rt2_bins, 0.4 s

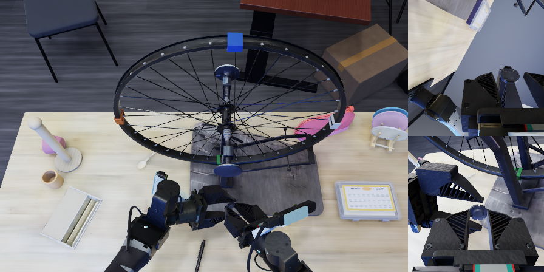R 275 -49 224, 78 56 -28, 43 -81 -40, 28. L 281 -37 215, 26 -90 -35, 48 -20 85, 54. Camera 7 1 1117, 48 3 -88, 2 -100 -3

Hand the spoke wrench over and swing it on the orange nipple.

0 128 128 128 128 128 128 191 127 128 127 128 128 128 148
